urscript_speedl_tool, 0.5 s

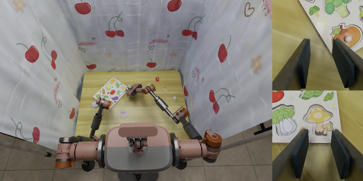R -92 1343 740, -55 71 44, 63 0 78, 27. L -312 1292 563, -12 94 32, 93 0 36, 26. Camera 1382, -1 88 48, 100 1 0

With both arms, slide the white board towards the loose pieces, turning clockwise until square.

speedl(in_tool([0.012, 0.034, 0.006, -0.06, 0.05, 0.07]), a=5) # right
rq_move(168) # right
speedl(in_tool([0.000, 0.000, 0.000, 0.00, 0.00, 0.00]), a=5) # left
rq_move(171) # left
